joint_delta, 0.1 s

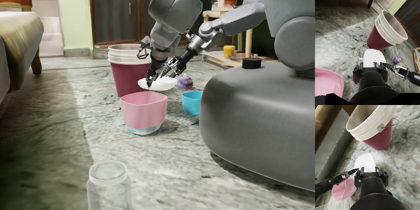R joints -27 57 -28 68 90 -29 6, 567 -77 135, 45 54 -72, 10 -82 -56, 49. L joints 35 -66 23 -76 -90 16 -33, 554 21 133, 55 -33 -77, 12 -88 46, 49. Camera -342 909 448, 66 -68 -32, -72 -70 0

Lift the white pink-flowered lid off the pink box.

R527517454421491514435499 L490459515572518485535499
